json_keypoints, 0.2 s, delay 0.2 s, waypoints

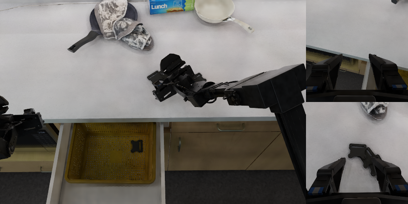R 544 -7 41, 67 42 -61, 61 -78 13, 60. L 370 417 123, 78 19 -59, 23 -97 0, 58. Camera -15 15 845, 50 1 -87, -1 -100 -2
{"right": {"points": [463.1, -57.9, 114.3, 519.3, 23.8, 35.9, 567.9, -38.5, 46.3]}, "left": {"points": [275.9, 394.4, 194.2, 379.1, 378.8, 123.2, 360.8, 455.0, 123.2]}}

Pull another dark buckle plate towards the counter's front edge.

{"right": {"points": [462.1, -59.8, 110.0, 518.8, 21.8, 31.5, 567.2, -42.3, 41.5]}, "left": {"points": [275.1, 395.1, 194.7, 378.3, 378.6, 123.6, 360.3, 455.5, 123.6]}}
